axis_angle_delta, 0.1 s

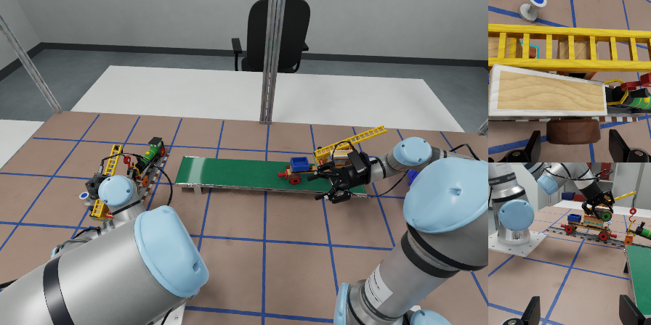R 404 -147 221, -21 93 -31, 97 25 8, 72. L 405 487 153, 56 32 -77, 82 -12 55, 66. Camera -110 57 897, 67 3 -74, 6 -100 1

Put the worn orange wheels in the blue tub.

right position: 0.0 0.0 0.0; gripper: 7.2
left position: -1.1 -0.6 1.3; rotation: -0.80 0.28 0.52 0.1
